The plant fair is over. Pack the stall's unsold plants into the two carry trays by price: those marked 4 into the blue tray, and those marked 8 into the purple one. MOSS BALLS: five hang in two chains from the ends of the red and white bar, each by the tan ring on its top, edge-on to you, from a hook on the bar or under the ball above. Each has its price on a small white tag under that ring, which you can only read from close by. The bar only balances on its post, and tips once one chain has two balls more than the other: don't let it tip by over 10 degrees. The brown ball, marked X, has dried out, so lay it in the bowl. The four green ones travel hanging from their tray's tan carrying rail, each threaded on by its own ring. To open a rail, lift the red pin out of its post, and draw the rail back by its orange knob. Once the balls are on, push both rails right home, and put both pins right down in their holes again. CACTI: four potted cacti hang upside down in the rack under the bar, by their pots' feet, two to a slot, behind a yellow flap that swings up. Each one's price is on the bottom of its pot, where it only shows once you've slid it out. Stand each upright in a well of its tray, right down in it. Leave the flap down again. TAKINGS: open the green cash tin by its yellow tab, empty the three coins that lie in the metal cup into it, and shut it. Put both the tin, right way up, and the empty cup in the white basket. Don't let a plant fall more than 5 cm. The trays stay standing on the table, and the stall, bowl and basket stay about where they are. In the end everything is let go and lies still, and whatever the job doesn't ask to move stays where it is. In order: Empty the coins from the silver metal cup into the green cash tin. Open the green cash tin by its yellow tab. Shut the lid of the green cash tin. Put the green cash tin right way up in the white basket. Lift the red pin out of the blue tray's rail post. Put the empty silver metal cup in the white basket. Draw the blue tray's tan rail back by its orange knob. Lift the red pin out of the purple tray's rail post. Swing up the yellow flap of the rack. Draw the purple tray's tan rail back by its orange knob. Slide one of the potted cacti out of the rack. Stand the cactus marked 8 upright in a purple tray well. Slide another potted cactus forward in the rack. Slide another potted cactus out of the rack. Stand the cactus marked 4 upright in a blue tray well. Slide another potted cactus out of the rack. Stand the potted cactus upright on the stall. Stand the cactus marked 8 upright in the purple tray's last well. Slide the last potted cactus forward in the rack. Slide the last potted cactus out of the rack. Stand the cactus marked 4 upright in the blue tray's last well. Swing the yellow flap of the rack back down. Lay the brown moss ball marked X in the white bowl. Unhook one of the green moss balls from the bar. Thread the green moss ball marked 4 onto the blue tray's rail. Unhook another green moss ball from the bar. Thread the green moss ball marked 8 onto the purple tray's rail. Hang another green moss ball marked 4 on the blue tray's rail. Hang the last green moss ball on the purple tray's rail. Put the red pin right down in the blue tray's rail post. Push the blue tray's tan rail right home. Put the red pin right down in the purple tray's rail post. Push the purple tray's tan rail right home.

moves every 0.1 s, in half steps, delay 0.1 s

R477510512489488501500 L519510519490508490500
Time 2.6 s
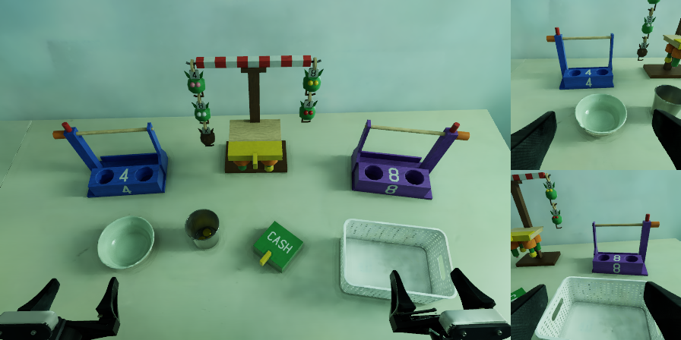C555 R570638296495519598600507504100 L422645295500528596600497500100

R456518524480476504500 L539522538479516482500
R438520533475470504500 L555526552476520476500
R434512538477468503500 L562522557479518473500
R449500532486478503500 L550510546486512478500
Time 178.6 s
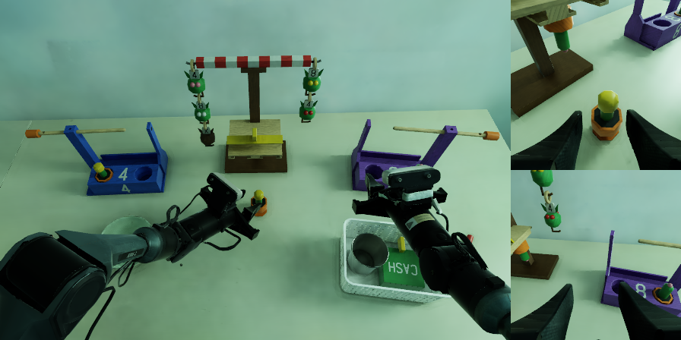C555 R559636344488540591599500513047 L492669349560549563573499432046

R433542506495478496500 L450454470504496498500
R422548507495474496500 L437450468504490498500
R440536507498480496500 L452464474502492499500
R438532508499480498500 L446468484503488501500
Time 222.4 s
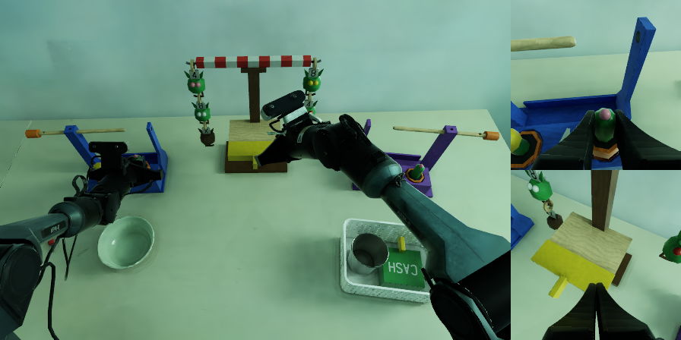C555 R511635366469574560589499547000 L424663374503551586600499497021

R540488540517542498540 L499530498
R537490544518540500540 L499516498
R534502543519538501531 L497504499
R535518540516536500511
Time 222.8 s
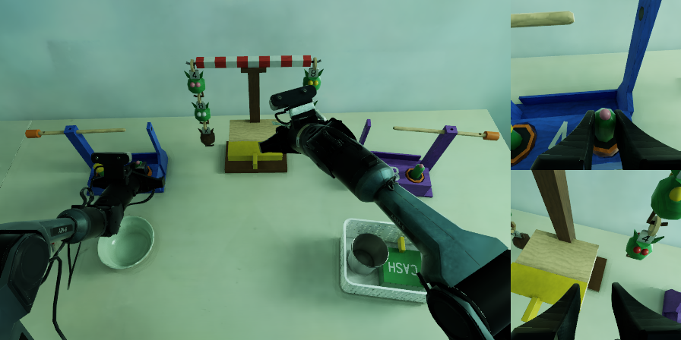C555 R517632371485568572597496524036 L424668373503547588600499497021

R533530537516532500500 L497502499500500500524
R532536535516530500500 L497502499500500500524
R529538532515524503500 L500502500500500500515
R524534528514520504500
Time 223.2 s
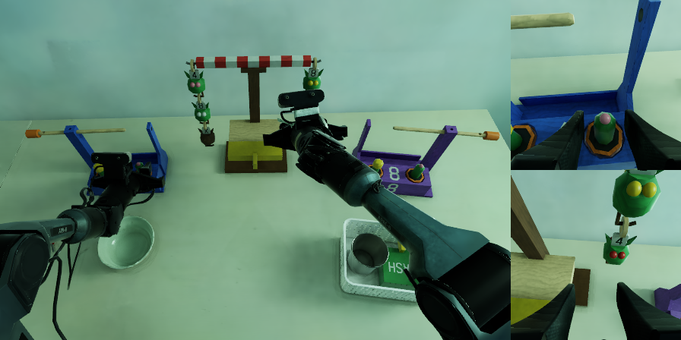C555 R523635376499561579600496505043 L424668373504547588600499497043

R519528524511514503500
R514520518507508501500
R513518516506506499500
R512520514506506499500
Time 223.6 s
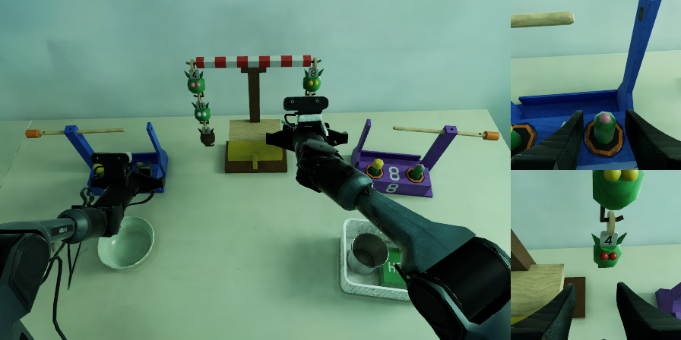C555 R525639379502556583600500497043 L424668373504547588600499497044

R515522515506506499500
R517522516504506500500
R518522517504506500500
R520520516504506500500
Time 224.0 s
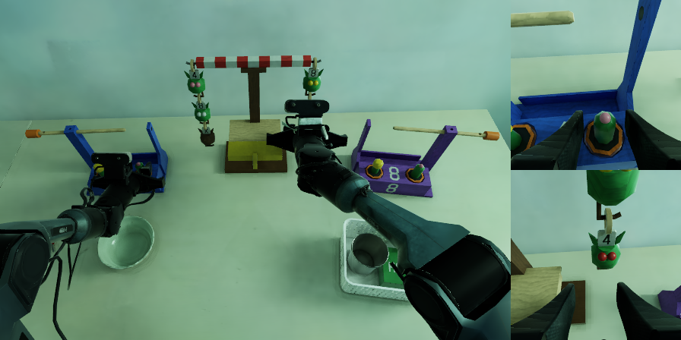C555 R525640380503553585600502495043 L424668373504547588600499497044

R518516513503506496500
R515512510502504495500
R514510509502504495500
R513508507
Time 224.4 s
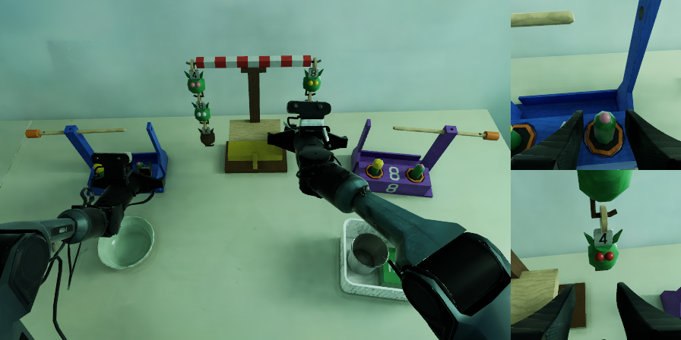C555 R526642381503552585600504493043 L424668373504547588600499497044

R513510507
R510508506
R509506504
R508502502
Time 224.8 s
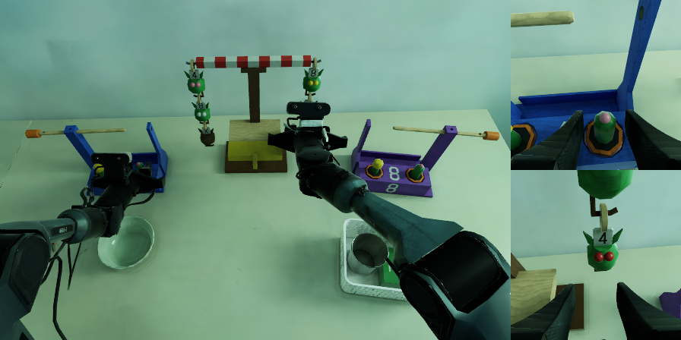C555 R526643382504551586600503494043 L424668373504547588600499497044

R505498502
R504498500
R504498500
hold
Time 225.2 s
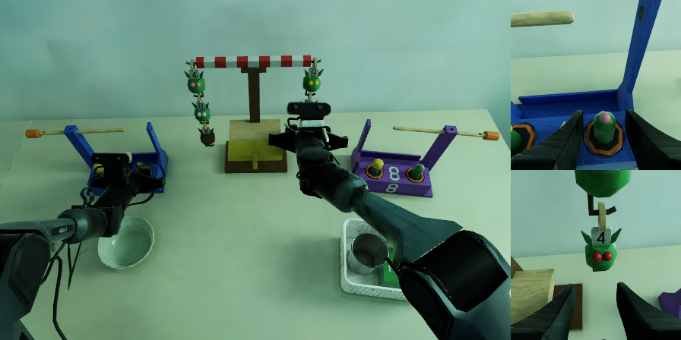C555 R527643382505551586600502493043 L424668373504547588600499497044

hold
hold
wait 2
L500472462
L501442425
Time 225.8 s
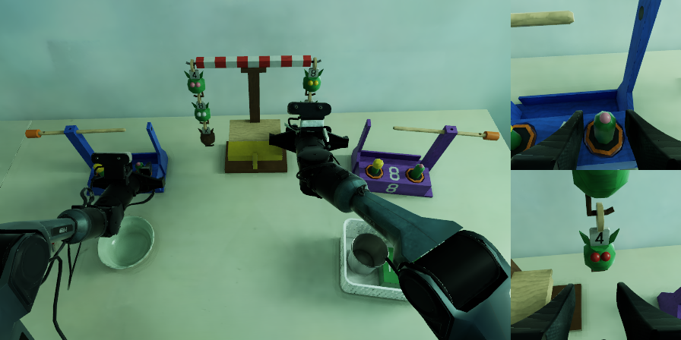C555 R527643382505551586600502493043 L424668373504547588600499497044

L531440436502506499500
L560452468506510499500
L578472488506514499500
L584484500506514499500
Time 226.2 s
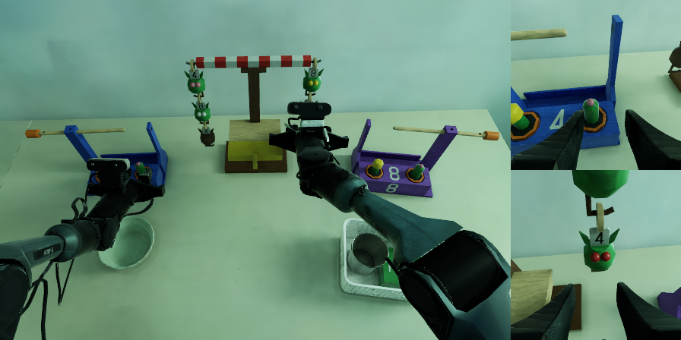C555 R527643382505551586600502493043 L429661364507547588600499493044

L584488514508512498500
L586488522511512499500
L564488522509508500500
L560488532511506499512
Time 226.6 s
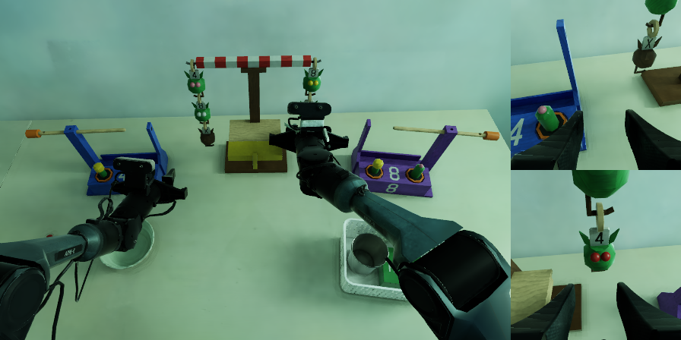C555 R527643382505551586600502493043 L443661365514545588599499485044

L566488542512504498512
L573490547514504497506
L558488537512504496500
L545488537510500497500
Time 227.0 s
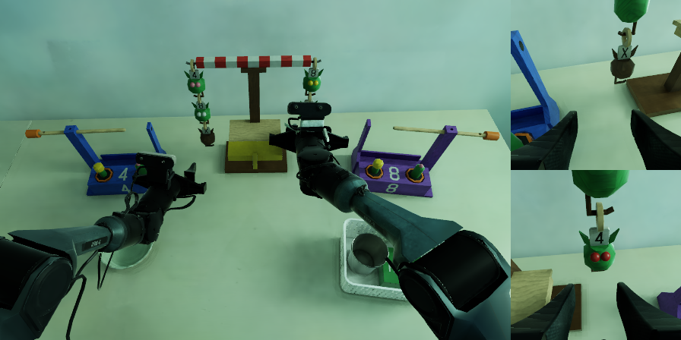C555 R527643382505551586600502493043 L453662370517541589598500481056

L536488538510498497500
L534486538512498496500
L529486532510500497500
L526486527510500497500
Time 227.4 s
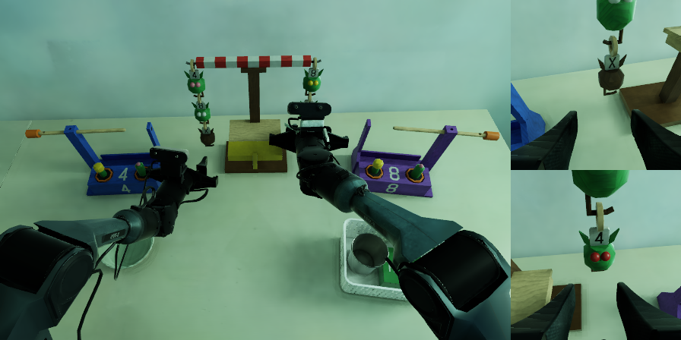C555 R527643382505551586600502493043 L458662376517538591598499481056

L522486524508500498500
L520486521508498498500
L519486519508498498500
L519486519508500498500
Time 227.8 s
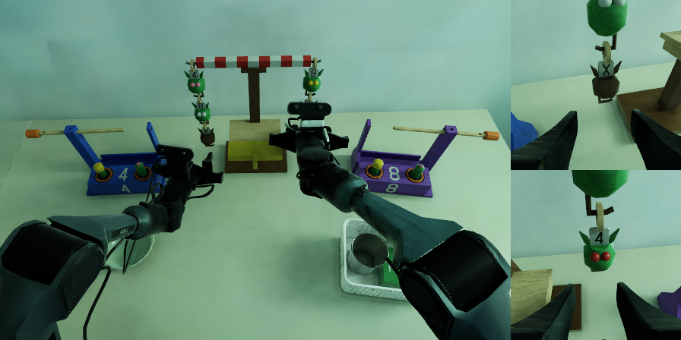C555 R527643382505551586600502493043 L461663379517536592598500481056

L519486519507500496500
L515486515505500497500
L512486510
L508486507
